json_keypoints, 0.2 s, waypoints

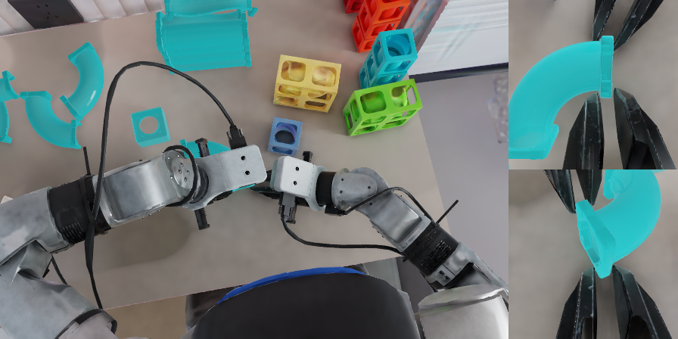R 212 -5 12, 31 82 -47, 93 -36 0, 11. L 212 44 46, 3 -35 -94, -100 -8 -1, 8. Camera 99 22 709, 19 -4 -98, -20 -98 0
{"right": {"points": [174.1, -103.6, 69.0, 197.3, 0.8, 12.4, 226.1, -10.2, 12.2]}, "left": {"points": [207.7, 86.3, 158.7, 197.6, 43.2, 46.3, 225.7, 45.4, 46.5]}}

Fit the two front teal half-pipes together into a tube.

{"right": {"points": [174.1, -103.7, 69.0, 202.5, -1.3, 12.3, 221.2, -8.4, 12.3]}, "left": {"points": [207.8, 86.2, 158.7, 201.9, 43.4, 46.3, 221.8, 45.0, 46.5]}}
